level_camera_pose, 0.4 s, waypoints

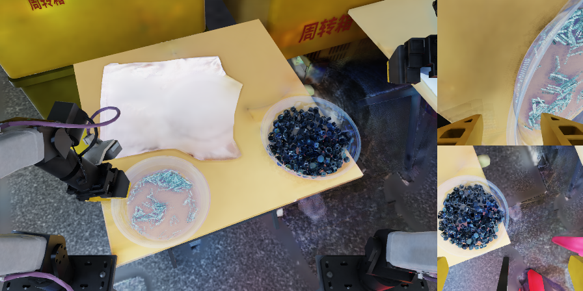R 351 415 393, 0 89 45, 100 0 0, 92. L -216 680 287, 43 90 -3, 90 -43 -7, 41. Camera 716, 1 86 52, 100 -1 0
R588604348500589545600500500092 L446670322543590497590457493041

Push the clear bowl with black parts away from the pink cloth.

R589615354497591541600500507012 L444658322547588505588454489042
